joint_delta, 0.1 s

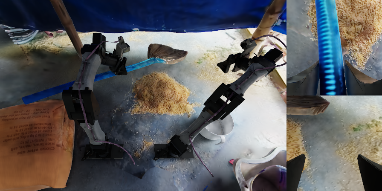R joints -52 123 127 -59 -69 -52, 413 -475 278, 86 42 -28, 43 -90 -1, 87. L joints -1 99 98 -61 44 44, 384 81 239, 32 -70 -64, -86 -50 12, 38. Camera -174 -16 867, 53 -1 -85, -1 -100 1

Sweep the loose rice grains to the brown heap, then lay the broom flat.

L500539525555476449462
